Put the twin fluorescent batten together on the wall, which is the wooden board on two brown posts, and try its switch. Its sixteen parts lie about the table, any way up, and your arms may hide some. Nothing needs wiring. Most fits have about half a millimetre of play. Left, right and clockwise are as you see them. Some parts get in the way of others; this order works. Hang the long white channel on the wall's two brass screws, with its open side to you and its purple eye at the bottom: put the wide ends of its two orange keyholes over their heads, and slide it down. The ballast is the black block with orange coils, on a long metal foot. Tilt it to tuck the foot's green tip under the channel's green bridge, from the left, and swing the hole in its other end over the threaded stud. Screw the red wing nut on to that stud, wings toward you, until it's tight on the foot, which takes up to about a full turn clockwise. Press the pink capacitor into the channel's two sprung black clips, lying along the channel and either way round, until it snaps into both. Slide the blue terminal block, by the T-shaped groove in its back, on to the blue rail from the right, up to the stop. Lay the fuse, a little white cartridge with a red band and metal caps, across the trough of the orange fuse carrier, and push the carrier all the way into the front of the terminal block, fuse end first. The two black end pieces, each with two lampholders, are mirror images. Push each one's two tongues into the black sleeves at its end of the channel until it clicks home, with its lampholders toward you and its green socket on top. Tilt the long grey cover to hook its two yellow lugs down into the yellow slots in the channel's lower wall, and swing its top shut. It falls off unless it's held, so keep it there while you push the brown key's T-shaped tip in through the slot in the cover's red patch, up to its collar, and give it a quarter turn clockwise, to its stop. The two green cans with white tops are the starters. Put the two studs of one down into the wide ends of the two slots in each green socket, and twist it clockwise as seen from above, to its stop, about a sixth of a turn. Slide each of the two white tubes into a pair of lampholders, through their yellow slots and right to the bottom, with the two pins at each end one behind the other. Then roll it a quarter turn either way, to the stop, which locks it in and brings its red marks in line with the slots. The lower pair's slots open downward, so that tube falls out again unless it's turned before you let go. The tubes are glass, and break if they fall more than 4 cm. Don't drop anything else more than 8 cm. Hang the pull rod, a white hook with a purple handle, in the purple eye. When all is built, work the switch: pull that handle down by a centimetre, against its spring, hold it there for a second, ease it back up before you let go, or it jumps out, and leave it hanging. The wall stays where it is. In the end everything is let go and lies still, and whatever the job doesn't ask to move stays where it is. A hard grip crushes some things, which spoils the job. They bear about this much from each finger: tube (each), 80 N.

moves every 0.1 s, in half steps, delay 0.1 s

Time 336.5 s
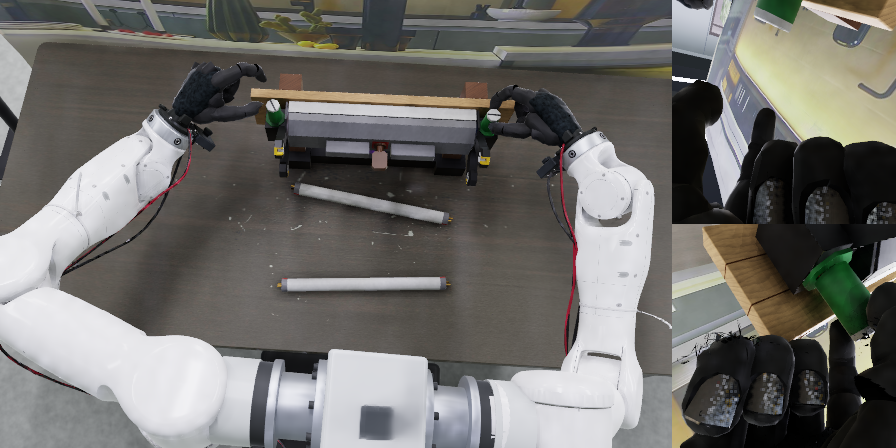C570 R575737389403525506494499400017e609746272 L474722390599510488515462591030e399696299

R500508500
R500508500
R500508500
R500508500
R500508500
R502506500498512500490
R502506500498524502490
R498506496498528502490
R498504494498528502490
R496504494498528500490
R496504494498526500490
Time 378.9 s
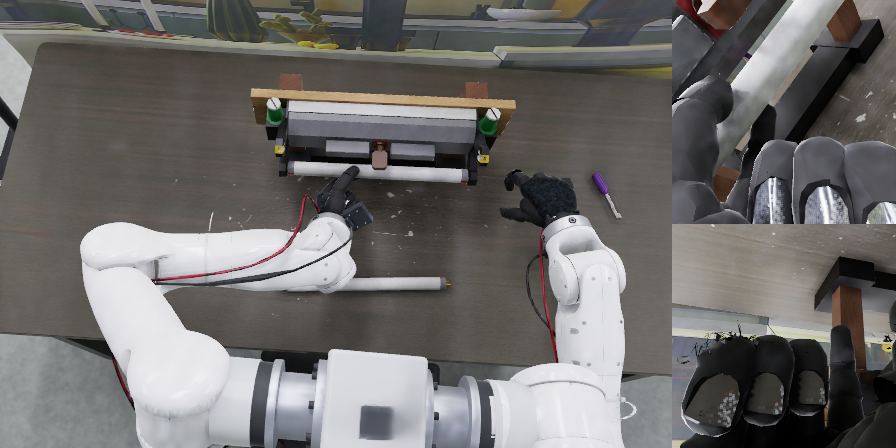C570 R588767362443580521474507404033e603749238 L516765373531475592512597523020e424724314

L502506498528500496490
L502506498528500498490
L502506498528500498490
L502506498528502498490
L502506498528502498490e508542467
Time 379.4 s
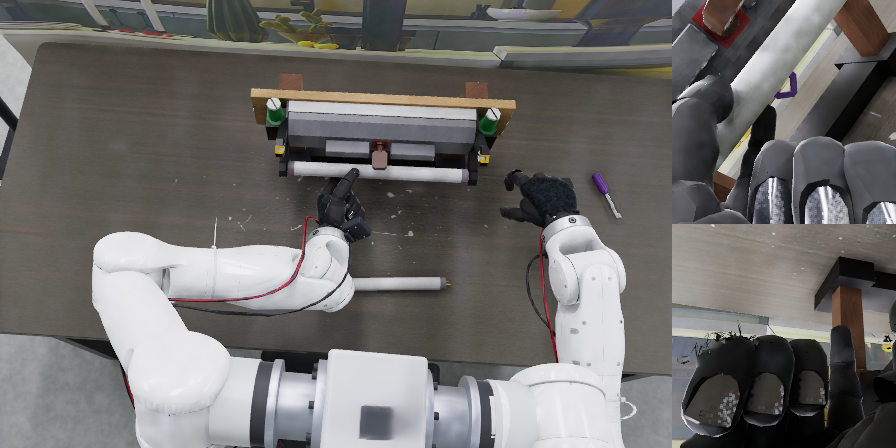C570 R588767362443580521474507404033e603749238 L516765374530451582514587547020e427729311

L502506498526500498490e510548459
L500508498528498498490
L500508498532500498490
L502508498526500498490e516536467
L502508498518500499490e512536463
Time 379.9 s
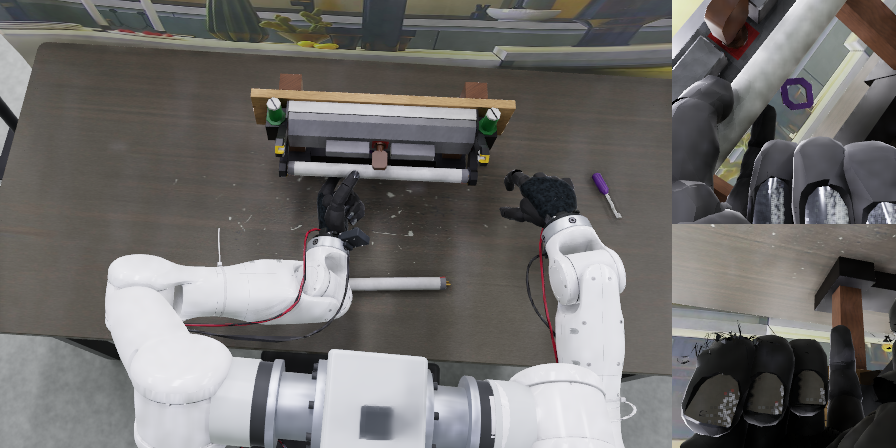C570 R588767362443580521474507404033e603749238 L516765374530429563515569571020e430737305

L500508498508498500490
L500506498
L500506498
L500506496
L500506496
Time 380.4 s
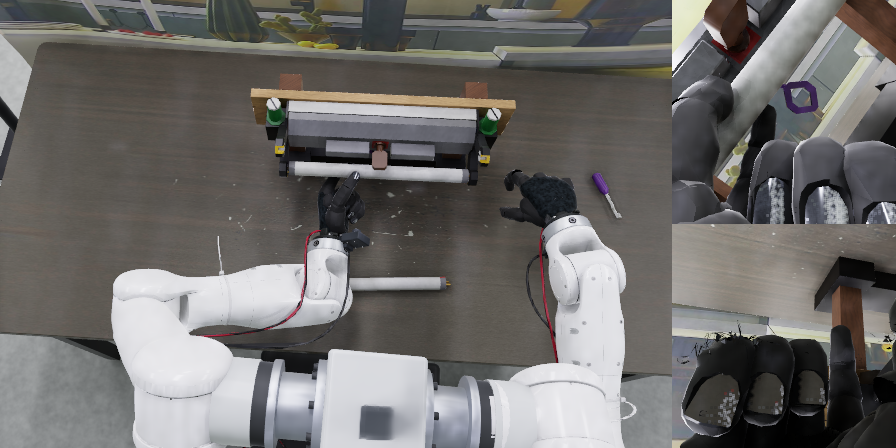C570 R588767362443580521474507404033e603749238 L516765374530426561515566574020e431741301

L500506498
L500504498
L500504498
L500504498
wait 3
L500502498498500500523
L500502498498500500523
L500500500500502500516
Le499510482
L498502500484500501500e487506479
L496502498468498502500
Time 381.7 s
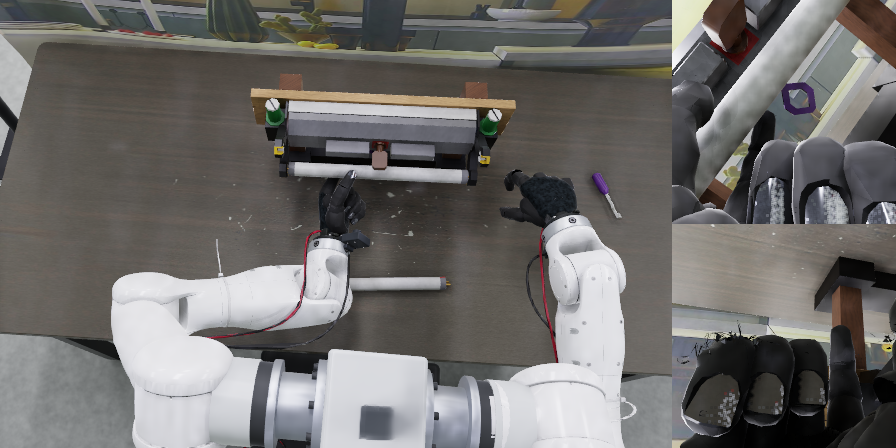C570 R588767362443580521474507404033e603749238 L516766374530430565515570570036e430741300

L500494498462500500500
L504488500462502498500
L504484502464502498500
L502484504466500500500e488488507
L500486504466500500500e492488508
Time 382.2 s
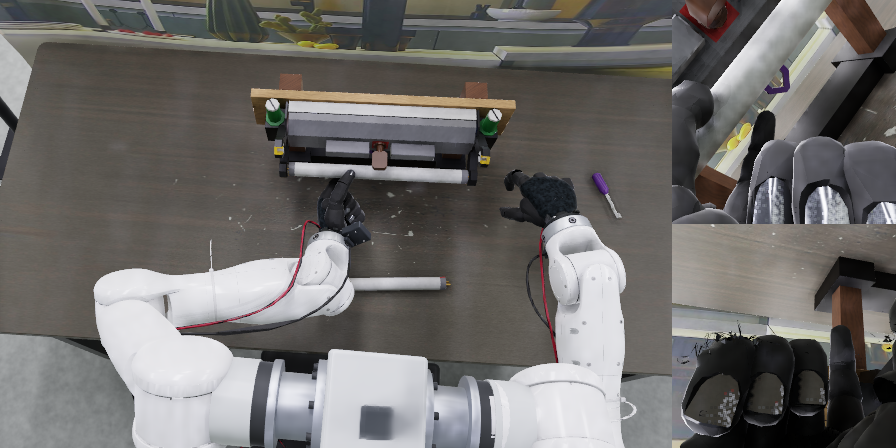C570 R588767362443580521474507404033e603749238 L516767373531458585513591540036e426738301

L500488504464500500500
L500486504464502500500
L502486506464500500500
L500486506466500500500
L502488506466500498500
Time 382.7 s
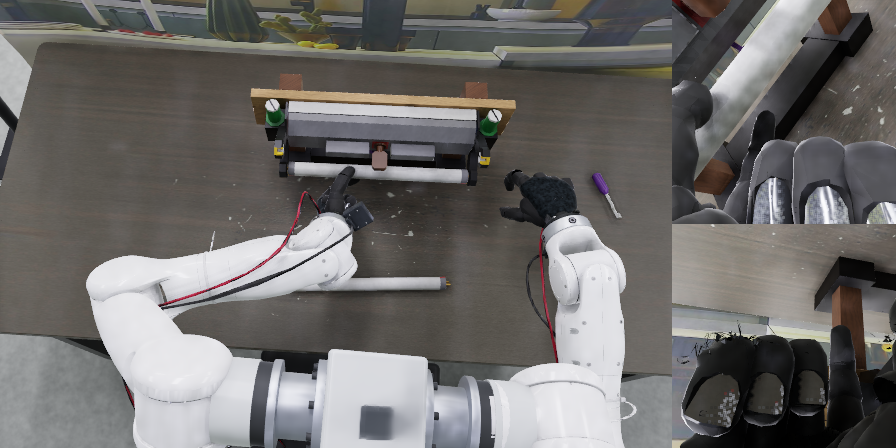C570 R588767362443580521474507404033e603749238 L516767372531490595511599506037e426734306

L500488508464500498500
L500488508464500500500e508464542
L501490510480500499500e502468532
L499490510
L500498504
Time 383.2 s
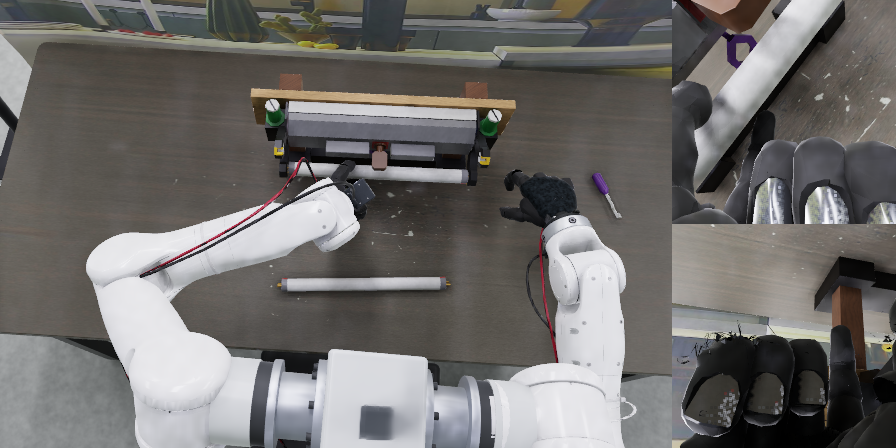C570 R588767362443580521474507404033e603749238 L516766372531513594511598483037e427729312

L502496502
L502496502
L502496502
L502496502
hold
L502500502502500500462
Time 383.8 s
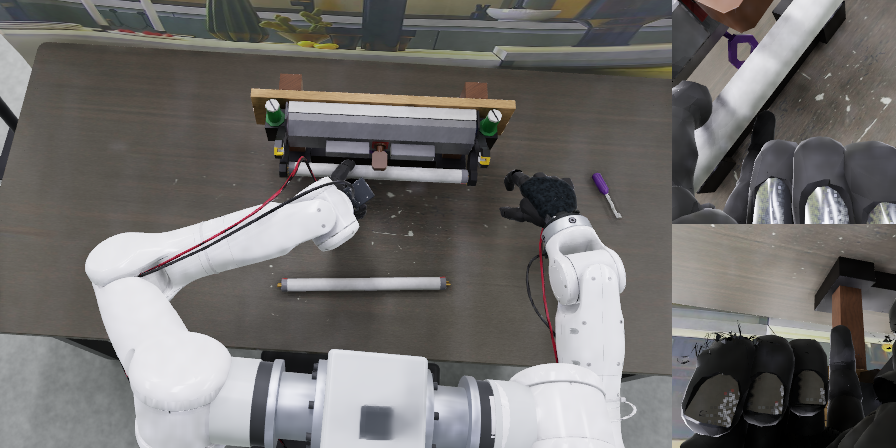C570 R588767362443580521474507404033e603749238 L516765373531512594512598483037e427729312

L502500500502500500462
L500502498500500500482
L500500500500500500482
L500500500500500500482
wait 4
L500500500512500499490
L500500500524500499490
L500502498530500500490
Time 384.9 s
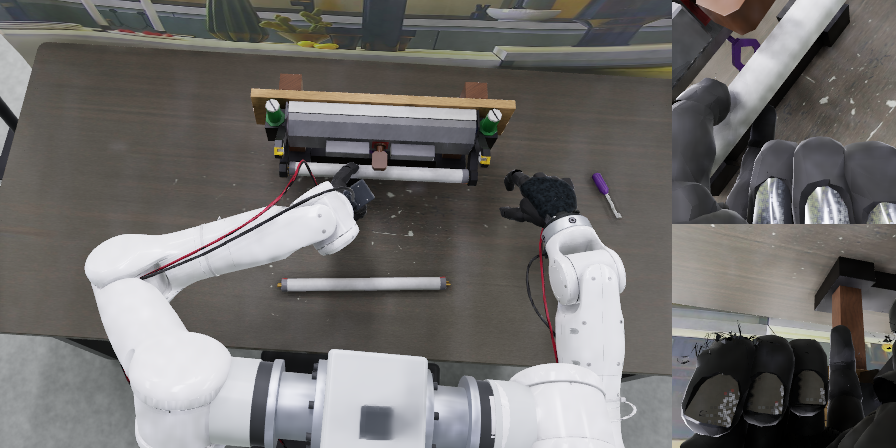C570 R588767362443580521474507404033e603749238 L516765373531506595512599490023e426729311

L500502500532500500490e488492497
L502502500534500498490e490492499
L500502500534502500490
L500502500532502500490
L500502500528500500490
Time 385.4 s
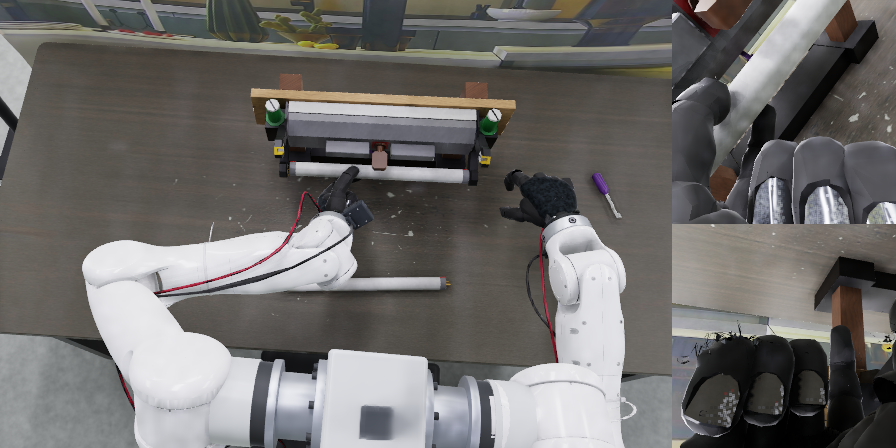C570 R588767362443580521474507404033e603749238 L516765373531478593513597519022e424730309

L500502500528500500490
L500502500528500498490
L500502500528500498490
L502502500528500498490
L502502500530500500490
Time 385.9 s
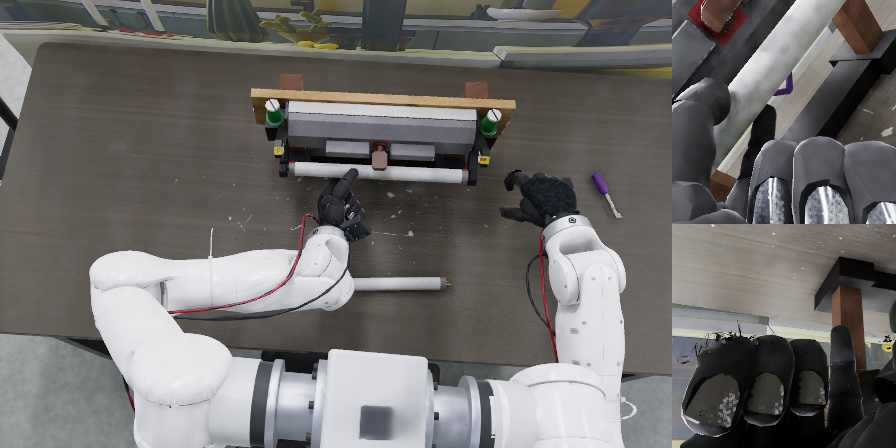C570 R588767362443580521474507404033e603749238 L516766373530453583514588545022e426735305

L502502500534500500490
L502502502534502498490e516534471
L500502502534502498490e518538465
L498502502530498498490
L500502502524498499490
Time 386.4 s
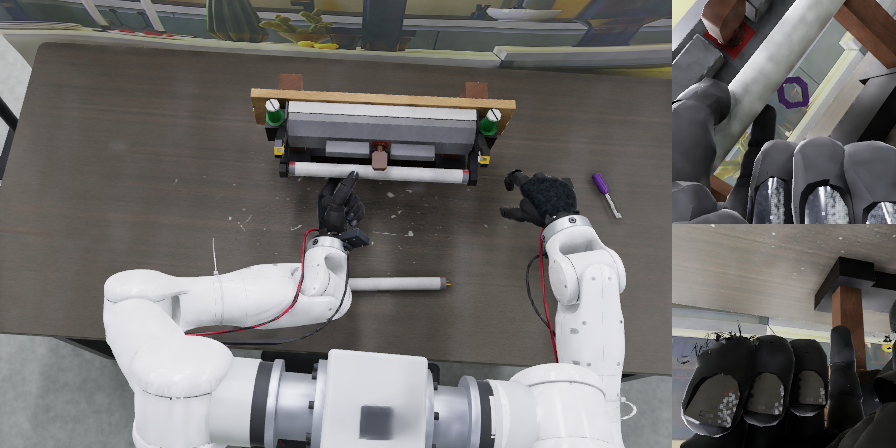C570 R588767362443580521474507404033e603749238 L516766373530430565515571569022e429740300

L502500502514500499490
Le503512484
Le499510486
hold
hold
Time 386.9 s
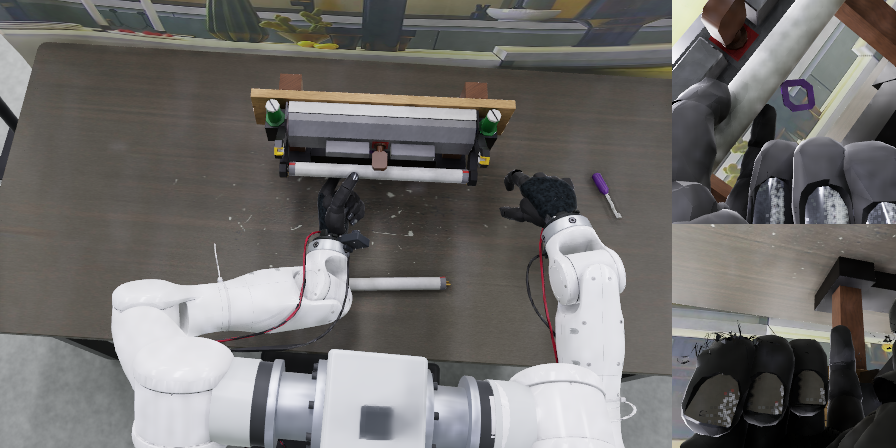C570 R588767362443580521474507404033e603749238 L516766374529426561515567573022e431743298

hold
L500498500508500500490
L500498500514500499490
L500500500516500501490
L500500500500500500490
L500500500500500500490
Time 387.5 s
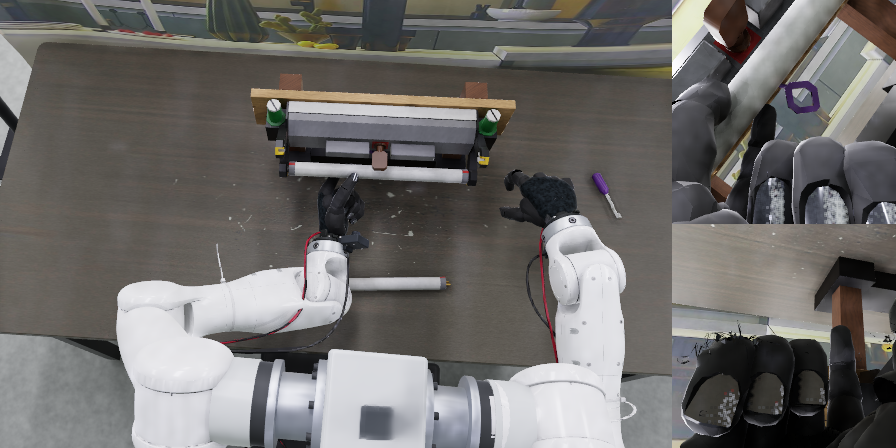C570 R588767362443580521474507404033e603749238 L516766374529422556515561577022e433744298

hold
hold
hold
hold
L500498500500500500519
L500500500500500500519
